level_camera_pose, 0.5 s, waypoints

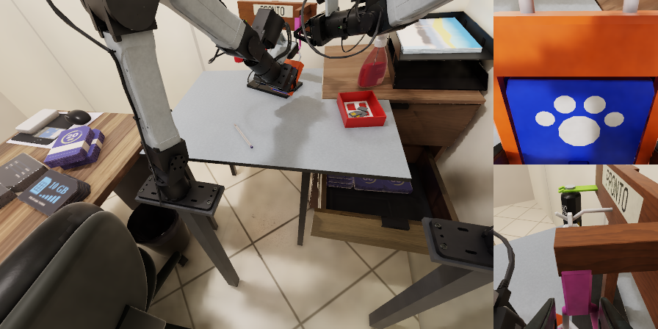R 124 227 701, -73 23 65, 67 3 74, 29. L 66 353 654, 42 73 54, 76 3 -65, 70. Camera 438, -10 73 68, 99 14 0
R531557425427523565567503574029 L517588413542573554576503435070

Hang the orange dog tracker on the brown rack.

R536553423427520565567501574030 L518589416548564560577503436029
